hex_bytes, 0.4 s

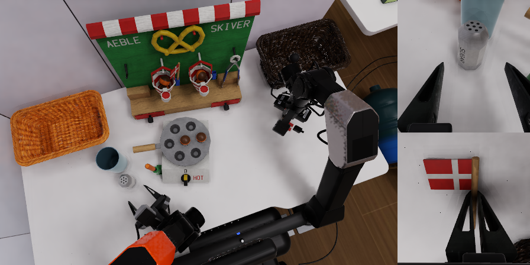R 315 833 305, 1 100 -2, -84 2 55, 5. L -182 785 18, -71 25 65, 67 -4 74, 63. Camera 845, 0 96 27, 100 0 0

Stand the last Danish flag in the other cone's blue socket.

87688E59F7268218FBFFF80080080080080080050A
